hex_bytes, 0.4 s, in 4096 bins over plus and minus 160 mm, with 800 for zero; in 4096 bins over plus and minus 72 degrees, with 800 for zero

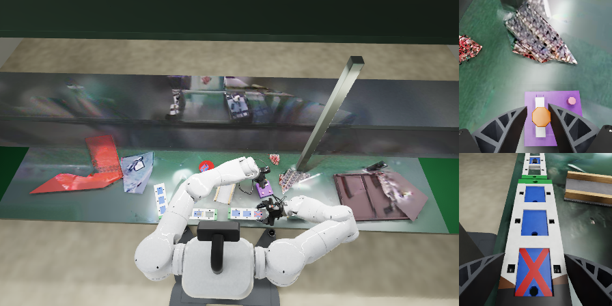R 156 1335 391, -79 61 3, 4 0 100, 62. L 199 1278 574, 49 86 14, 27 0 -96, 32. Camera 1377, 0 86 51, 100 1 0

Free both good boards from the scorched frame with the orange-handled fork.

80080080080080080077C7CA8028518027F9807F5B
